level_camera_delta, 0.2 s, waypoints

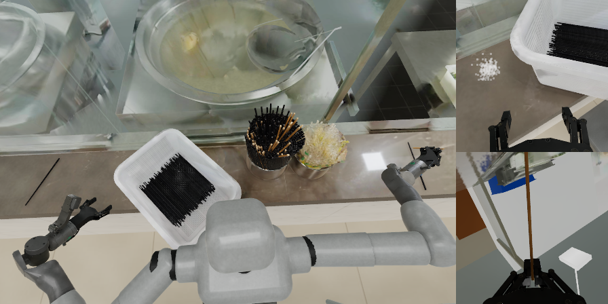R 853 866 437, 84 8 54, -50 -29 82, 4. L -539 938 239, 31 59 74, 92 1 -39, 72. Camera 1112, -2 89 45, 100 2 0

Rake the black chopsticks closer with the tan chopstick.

R523499520491489482496
